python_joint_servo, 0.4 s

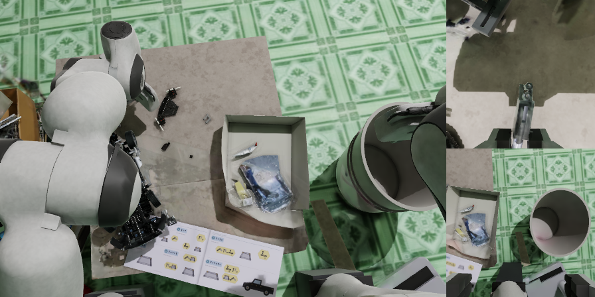R joints -3 -45 -4 -143 -4 99 40, 317 -357 439, 1 -2 -100, 1 -100 2, 78. L joints -25 43 18 -101 -11 136 -88, 628 233 47, -10 10 -99, 75 66 -1, 13. Camera 150 -1 989, 29 -2 -96, -8 -100 0
right.servo_j([-0.047, -0.779, -0.066, -2.501, -0.063, 1.733, 0.690])
right.gripper.move(0.078)
left.servo_j([-0.432, 0.757, 0.313, -1.768, -0.190, 2.377, -1.544])
left.gripper.move(0.013)

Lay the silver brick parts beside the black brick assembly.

left.servo_j([-0.405, 0.820, 0.312, -1.698, -0.210, 2.368, -1.556])
left.gripper.move(0.010)
